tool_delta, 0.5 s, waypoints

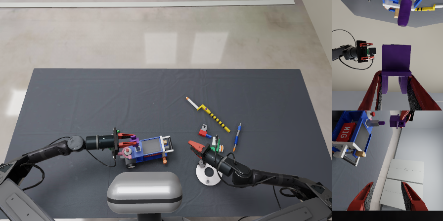R 124 923 291, -73 31 61, -25 -95 18, 50. L -126 937 326, 97 19 17, -19 14 97, 28. Camera 1208, 2 89 45, 100 -2 0

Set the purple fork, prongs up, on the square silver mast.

R484495480503498512501 L501500504497504510472
